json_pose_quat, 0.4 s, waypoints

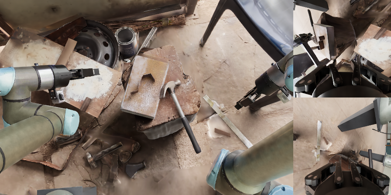R 336 -365 -25, -33 51 -80, -52 61 60, 26. L 482 196 87, 30 -63 -72, 19 78 -60, 56. Camera 150 -12 911, 26 1 -97, -8 -100 -3
{"right": {"position": [0.336, -0.365, -0.025], "rotation": [0.074, 0.316, -0.893, -0.310], "gripper": 0.026}, "left": {"position": [0.482, 0.196, 0.087], "rotation": [0.177, 0.041, 0.926, -0.332], "gripper": 0.056}}

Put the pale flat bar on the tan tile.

{"right": {"position": [0.328, -0.404, -0.165], "rotation": [0.043, 0.306, -0.943, -0.128], "gripper": 0.056}}
